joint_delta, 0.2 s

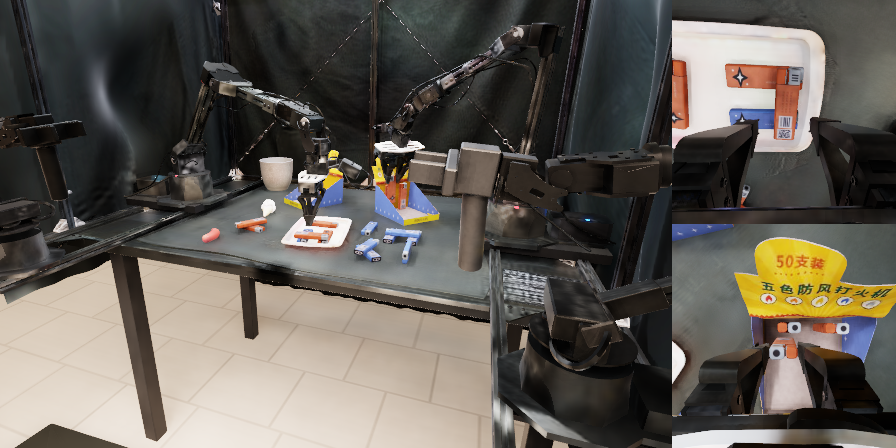R joints -21 -5 34 -11 40 29, 154 -139 107, 24 27 -93, 73 -69 -1, 24. L joints -17 36 -19 0 72 -32, -156 -12 64, -1 -1 -100, -97 -23 1, 45. Camera -979 -378 350, 89 33 -32, 35 -94 0

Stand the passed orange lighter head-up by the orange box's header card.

R491513505503490494476 L496497517499491494501
